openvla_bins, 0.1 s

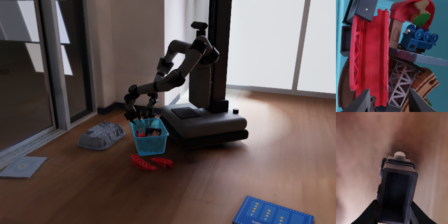R -148 100 2245, -7 99 9, -94 -10 31, 25. L -201 66 1943, 32 68 66, 83 -53 15, 32. Base. Camera 908, 0 -94 -34

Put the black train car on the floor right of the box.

128 128 127 127 128 128 121 131 131 128 127 129 126 90 128 128 128
